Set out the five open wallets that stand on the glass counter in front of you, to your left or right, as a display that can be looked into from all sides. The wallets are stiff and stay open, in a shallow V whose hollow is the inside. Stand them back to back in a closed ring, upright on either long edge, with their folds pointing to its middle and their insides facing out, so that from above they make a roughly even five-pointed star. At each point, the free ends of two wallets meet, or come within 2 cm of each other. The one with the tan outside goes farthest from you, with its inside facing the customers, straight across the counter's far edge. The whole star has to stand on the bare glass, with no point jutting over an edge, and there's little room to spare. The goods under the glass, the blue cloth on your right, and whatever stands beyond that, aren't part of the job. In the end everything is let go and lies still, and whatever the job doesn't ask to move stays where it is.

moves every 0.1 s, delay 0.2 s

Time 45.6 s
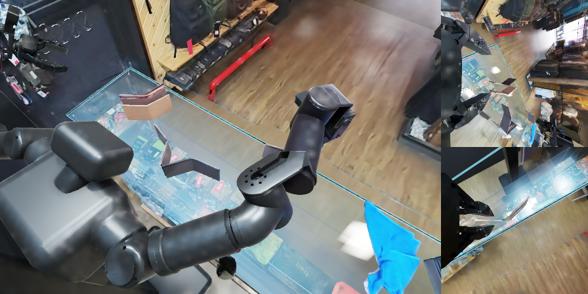C558 R576694362500600500591500542025e526622296 L361663449576560524531499405104e306672370

R499540499
R497534499
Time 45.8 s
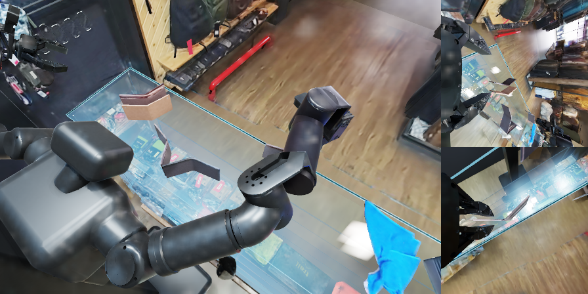C558 R577697362500600500591500542025e526623296 L361663449576560524531499405104e306672370

R498521498
R499508500501500500474
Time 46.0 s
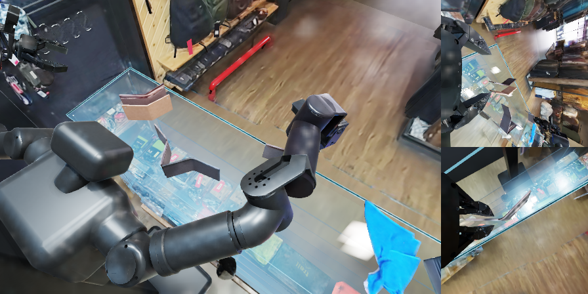C558 R576705362500600500591500542025e527626296 L361663449576560524531499405104e306672370

R499504500501500500474
R499500501500500500483
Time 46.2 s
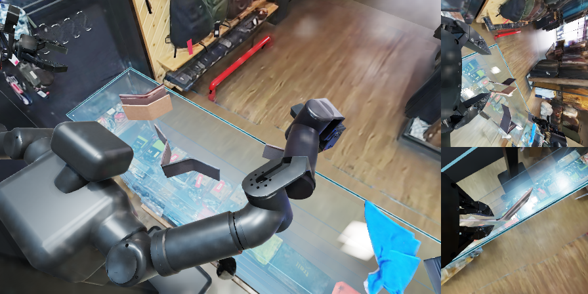C558 R576708362500600500591500542021e528627296 L361663449576560524531499405104e306672370

hold
hold
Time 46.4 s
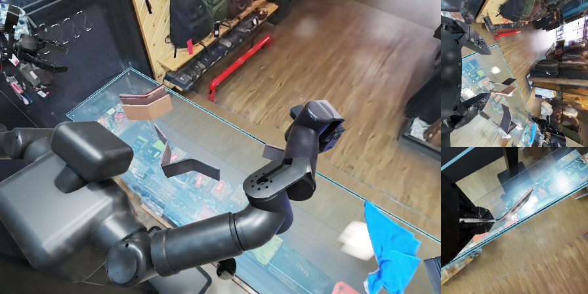C558 R576709362500600500591500542005e528627295 L361663449576560524531499405104e306672370

hold
hold
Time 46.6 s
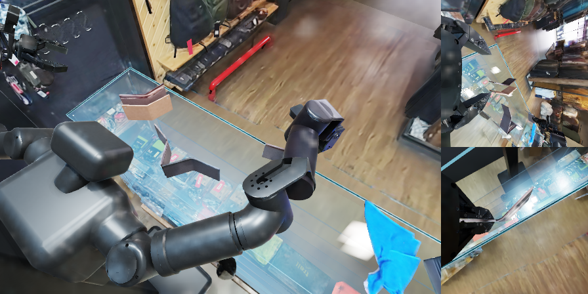C558 R576709362500600500591500542005e528627295 L361663449576560524531499405104e306672370

R499495501
R499490501
R491482508501490500496
